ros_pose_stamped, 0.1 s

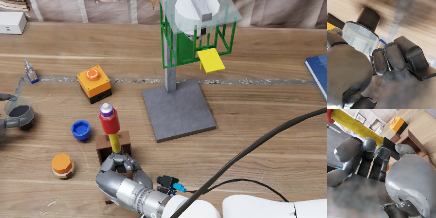R 429 137 129, 97 16 -18, 15 -99 -7, 17, tips -44 -147 236, -46 -177 238, -11 -127 172, 11 -127 167, 23 -134 139. L 587 446 61, 41 -57 -71, 81 59 0, 69, tips -82 127 220, -84 213 220, -32 148 127, -13 150 125, 2 166 111. Camera -5 -6 892, 60 6 -80, 7 -100 -2
right_pose: {position: {x: 0.4291, y: 0.1372, z: 0.1286}, orientation: {x: -0.766, y: -0.036, z: -0.638, w: 0.076}}
right_gripper: {position: 0.0171}
right_thumb: {thumb_x: -0.0440, thumb_y: -0.1468, thumb_z: 0.2361}
right_index: {index_x: -0.0461, index_y: -0.1771, index_z: 0.2377}
right_middle: {middle_x: -0.0108, middle_y: -0.1274, middle_z: 0.1723}
right_ring: {ring_x: 0.0107, ring_y: -0.1266, ring_z: 0.1665}
right_little: {little_x: 0.0228, little_y: -0.1341, little_z: 0.1395}
left_pose: {position: {x: 0.5869, y: 0.4462, z: 0.0614}, orientation: {x: 0.420, y: 0.823, z: -0.174, w: 0.340}}
left_gripper: {position: 0.0685}
left_thumb: {thumb_x: -0.0823, thumb_y: 0.1266, thumb_z: 0.2201}
left_index: {index_x: -0.0838, index_y: 0.2133, index_z: 0.2196}
left_middle: {middle_x: -0.0322, middle_y: 0.1484, middle_z: 0.1274}
left_ring: {ring_x: -0.0128, ring_y: 0.1504, ring_z: 0.1250}
left_little: {little_x: 0.0019, little_y: 0.1659, little_z: 0.1114}

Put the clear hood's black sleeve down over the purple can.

right_pose: {position: {x: 0.4292, y: 0.1372, z: 0.1288}, orientation: {x: -0.766, y: -0.036, z: -0.637, w: 0.076}}
right_gripper: {position: 0.0000}
right_thumb: {thumb_x: -0.0441, thumb_y: -0.1465, thumb_z: 0.2362}
right_index: {index_x: -0.0459, index_y: -0.1765, index_z: 0.2376}
right_middle: {middle_x: -0.0108, middle_y: -0.1274, middle_z: 0.1725}
right_ring: {ring_x: 0.0107, ring_y: -0.1266, ring_z: 0.1667}
left_pose: {position: {x: 0.5868, y: 0.4463, z: 0.0615}, orientation: {x: 0.420, y: 0.823, z: -0.174, w: 0.340}}
left_gripper: {position: 0.0501}
left_thumb: {thumb_x: -0.0825, thumb_y: 0.1261, thumb_z: 0.2200}
left_middle: {middle_x: -0.0322, middle_y: 0.1484, middle_z: 0.1276}
left_ring: {ring_x: -0.0128, ring_y: 0.1504, ring_z: 0.1251}
